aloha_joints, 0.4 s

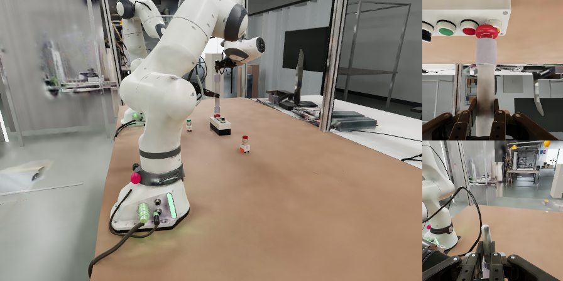R joints 27 38 33 -81 68 138 -105, 405 226 357, -27 91 -31, 96 29 1, 14. L joints -8 -8 -52 -159 110 123 24, 400 239 200, 95 2 -30, -2 100 0, 27. Camera -50 -1213 454, 26 91 -33, 96 -28 -1
[-0.132, -0.131, -0.900, -2.774, 1.918, 2.151, 0.412, 0.31, 0.471, 0.671, 0.575, -1.421, 1.180, 2.416, -1.828, 0.16]

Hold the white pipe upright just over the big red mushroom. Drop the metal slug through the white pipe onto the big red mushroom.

[-0.132, -0.131, -0.900, -2.774, 1.918, 2.151, 0.412, 0.01, 0.476, 0.690, 0.576, -1.399, 1.178, 2.418, -1.823, 0.00]
